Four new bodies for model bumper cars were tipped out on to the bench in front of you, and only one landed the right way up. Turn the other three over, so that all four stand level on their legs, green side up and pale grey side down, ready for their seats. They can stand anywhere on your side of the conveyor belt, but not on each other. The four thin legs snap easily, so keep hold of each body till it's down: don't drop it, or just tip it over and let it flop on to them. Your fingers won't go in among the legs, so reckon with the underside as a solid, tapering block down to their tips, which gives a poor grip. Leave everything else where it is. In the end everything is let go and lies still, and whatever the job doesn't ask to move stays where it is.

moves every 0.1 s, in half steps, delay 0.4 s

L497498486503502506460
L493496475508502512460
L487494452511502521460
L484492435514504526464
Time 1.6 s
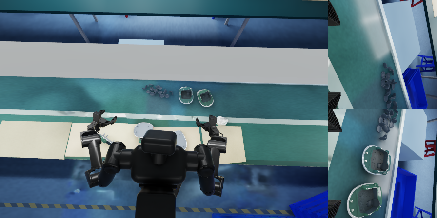C569 R582822357481558579597500523106e573774226 L391821361536556575590501456105e403772236

L480494427517504529480
L479496426517504529490
L487500452508502518500e500462453
L486504451508502518500e493458455
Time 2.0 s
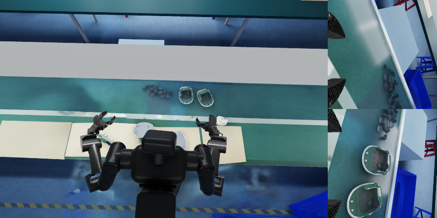C569 R582822357481558579597500523106e573774226 L389819355531555578588515454065e406770229

L489498438514506526500
L488510448506502517500
L486506451508502518500e499466469
L481498441515504528500e497458465
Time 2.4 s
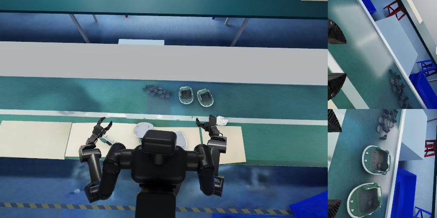C569 R582822357481558579597500523106e573774226 L385817344524551583582535455051e410764217

L490512447506502517500
L487508450508502515500
L484500441517504526500e498470479
L486508451508502518500e487468482
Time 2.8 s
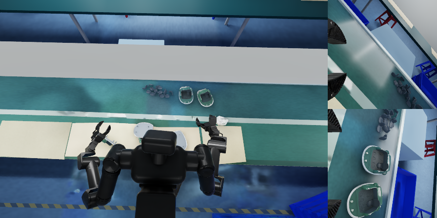C569 R582822357481558579597500523106e573774226 L383816334518546587573553457051e410758210

L491510448505504518500
L487500441514506526500
L484506452508500515500
L483504454509500517500e491480492
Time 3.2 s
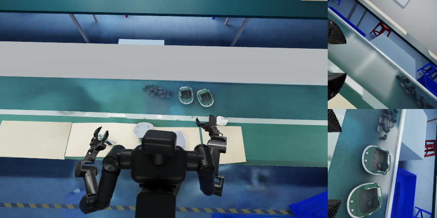C569 R582822357481558579597500523106e573774226 L380817323513540591564567461051e411752206

L484498441517504526500e491480492
L490510449506504517500
L486514454508502518500
L484518444515504528500
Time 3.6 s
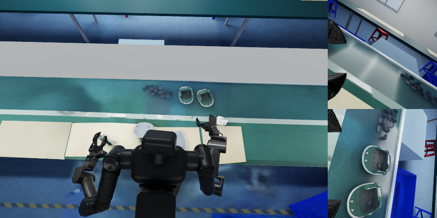C569 R582822357481558579597500523106e573774226 L378817314510535593552578466051e412750204

L484516461509500517500e492498503
L485522469510500515500e482498508
L493538455512506522500
L491540459506504517500
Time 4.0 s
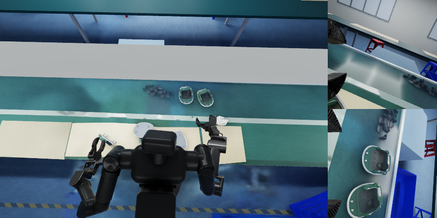C569 R582822357481558579597500523106e573774226 L376818303508528596537588471051e411749203

L488538469509502517500
L490544466513504521500
L495542470509502517500
L497538489505500510500
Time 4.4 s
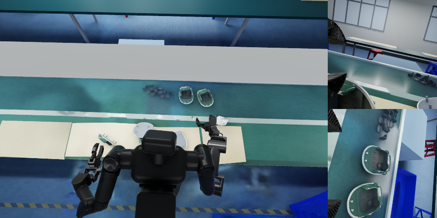C569 R582822357481558579597500523106e573774226 L373824294507521598523595478051e409751205

L497538497503502506500e480518528
L499534501503502506500e478518529
L501530501
L504522498501502501500
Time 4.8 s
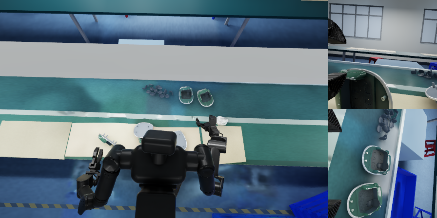C569 R582822357481558579597500523106e573774226 L371831288506514599510598485051e407755210

L502514504
L500514506
L500514508
L500514508
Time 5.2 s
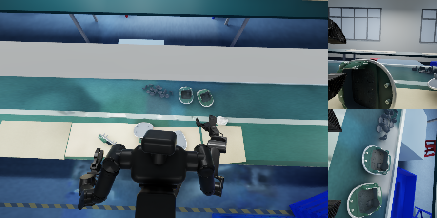C569 R582822357481558579597500523106e573774226 L371838287506513599507599487051e404758215

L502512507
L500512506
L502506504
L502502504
